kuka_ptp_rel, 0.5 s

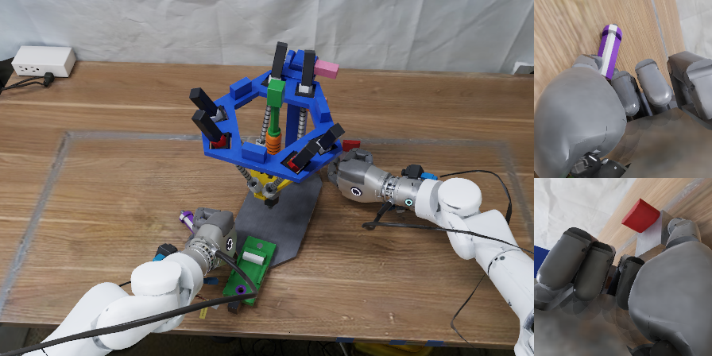R joints -22 -32 -47 -50 -145 -12 -44, 702 -146 30, 97 5 -25, 5 -100 0, 42, tips -33 -141 236, -31 -195 238, -7 -141 131, 15 -145 126, 32 -144 124. L joints 56 41 35 -118 123 -24 -29, 503 165 15, 65 55 -52, 65 -76 2, 16, tips -46 148 235, -45 173 236, -18 134 146, 1 139 144, 16 150 121. Camera 2 10 853, 61 3 -79, 5 -100 1

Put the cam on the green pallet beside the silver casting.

R: PTP_REL {A1 -1.85, A2 -5.05, A3 0.97, A4 -9.70, A5 1.64, A6 4.84, A7 1.90}
R: GRIP(0.0)
L: PTP_REL {A1 0.13, A2 1.84, A3 -2.63, A4 -3.78, A5 -3.95, A6 -2.77, A7 -2.04}
L: GRIP(0.0)
